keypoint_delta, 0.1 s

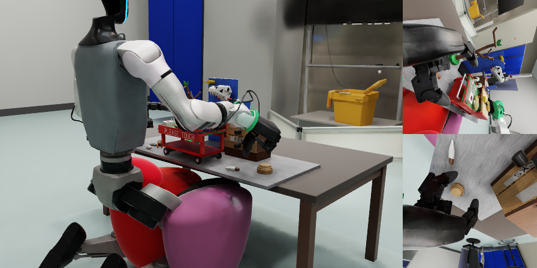R 169 290 1127, -12 97 22, 87 -1 50, 70, tips -2 45 135, -5 126 128, -42 41 60. L -170 208 1360, 73 7 -68, -65 40 -65, 94, tips -7 -29 131, -10 -140 127, -42 -40 59. Camera 352, 0 20 98, 100 0 0

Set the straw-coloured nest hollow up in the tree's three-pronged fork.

R501501498508502492497502493t500499500i500500500
